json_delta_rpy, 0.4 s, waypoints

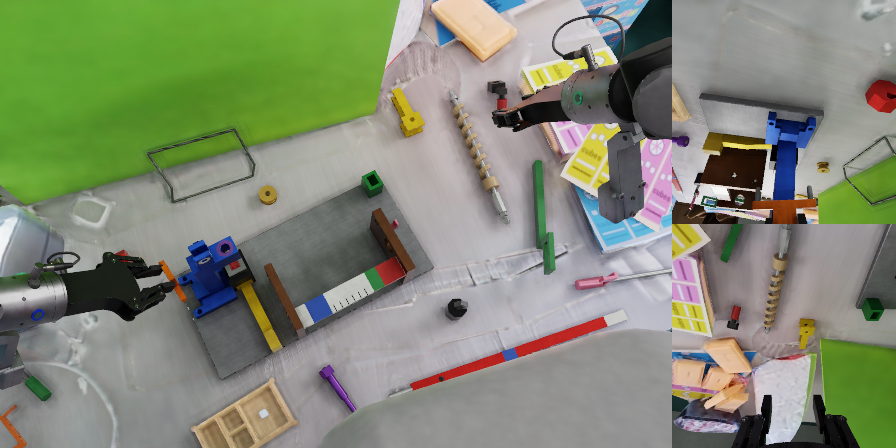R 422 -284 245, 50 8 -86, -16 99 0, 38. L 379 218 157, 11 -69 -72, 96 27 -11, 23. Camera 117 64 928, 32 -11 -94, -32 -95 0

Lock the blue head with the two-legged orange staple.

{"right": {"position": {"x": -0.4, "y": -0.1, "z": -0.1}}, "left": {"position": {"x": 0.6, "y": -1.6, "z": -44.1}, "rotation": {"roll": 0.1, "pitch": -4.5, "yaw": -4.8}, "grip": 0.00}}
